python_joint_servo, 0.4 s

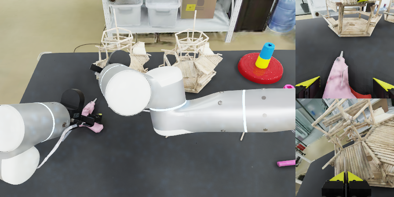R joints 0 -87 25 78 -145 40 128, 738 198 112, 79 30 -53, -4 -84 -54, 3. L joints -10 -52 44 108 42 117 -4, 627 265 16, 66 -25 -71, -35 -94 0, 84. Camera 94 41 690, 67 2 -74, 0 -100 -2
right.servo_j([0.004, -1.518, 0.428, 1.356, -2.528, 0.693, 2.235])
right.gripper.move(0.003)
left.servo_j([-0.171, -0.915, 0.763, 1.884, 0.735, 2.045, -0.062])
left.gripper.move(0.084)

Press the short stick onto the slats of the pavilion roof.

right.servo_j([-0.007, -1.515, 0.448, 1.347, -2.444, 0.743, 2.156])
right.gripper.move(0.000)
left.gripper.move(0.085)
